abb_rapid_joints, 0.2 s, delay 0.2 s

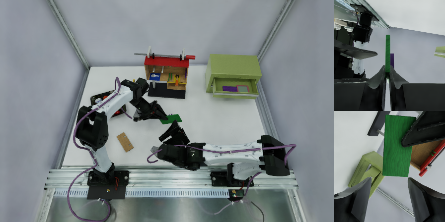R joints 83 79 53 -29 55 -64, 188 -35 200, 86 24 -46, 30 49 82, 63. L joints -26 104 84 -70 48 -107, 248 26 181, -31 -67 -67, 95 -23 -21, 6. Camera -174 2 951, 51 1 -86, 1 -100 -1
T_ROB_R: MoveAbsJ [82.6,79.1,53.3,-28.7,54.6,-64.1], vmax, fine, tool0;
T_ROB_R: g_MoveTo 63.0;
T_ROB_L: MoveAbsJ [-25.6,104.3,83.6,-70.3,47.7,-106.6], vmax, fine, tool0;
T_ROB_L: g_MoveTo 5.5;

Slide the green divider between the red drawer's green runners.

T_ROB_R: MoveAbsJ [82.9,77.9,55.5,-31.9,55.9,-62.2], vmax, fine, tool0;
T_ROB_R: g_MoveTo 62.5;
T_ROB_L: MoveAbsJ [-26.1,104.7,84.2,-70.9,47.6,-105.7], vmax, fine, tool0;
T_ROB_L: g_MoveTo 0.0;
